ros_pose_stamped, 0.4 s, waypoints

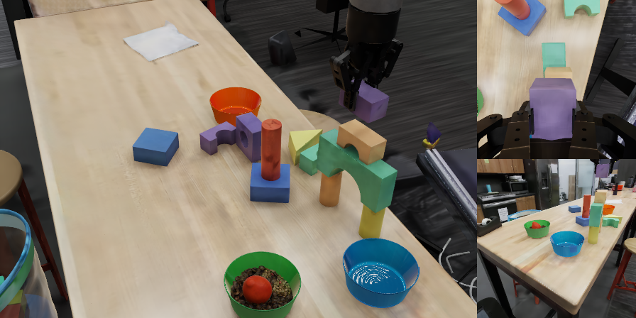R 396 -4 256, 1 0 -100, -92 -38 -1, 30. Camera 740 744 729, -15 -79 -60, -98 19 0
pose: {position: {x: 0.3958, y: -0.0036, z: 0.2561}, orientation: {x: -0.832, y: 0.555, z: -0.006, w: 0.002}}
gripper: {position: 0.0302}

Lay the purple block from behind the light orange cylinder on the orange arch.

pose: {position: {x: 0.3914, y: -0.0008, z: 0.2522}, orientation: {x: -0.834, y: 0.552, z: -0.002, w: 0.000}}
gripper: {position: 0.0000}
